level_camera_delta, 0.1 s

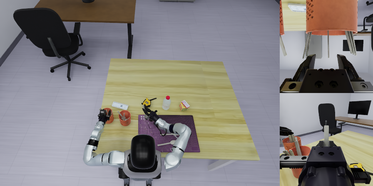R 42 988 551, -72 1 69, 69 -1 72, 9. L -231 1029 558, 11 31 94, -99 0 12, 44. Camera 1184, 1 82 57, 100 -1 0

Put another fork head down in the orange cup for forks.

R500500500500500500497 L499500500499499500512
